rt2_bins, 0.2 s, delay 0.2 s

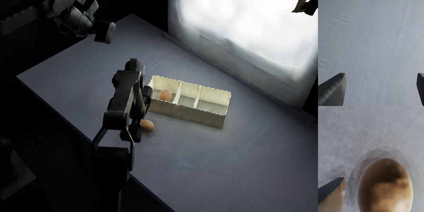R 409 95 38, 24 10 -97, 81 53 25, 61. L 443 329 242, 60 17 -78, 35 -93 6, 52. Camera -28 -432 830, 49 49 -72, 71 -70 0

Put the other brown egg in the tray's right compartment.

0 128 128 126 128 128 129 148 128 128 128 128 128 128 98
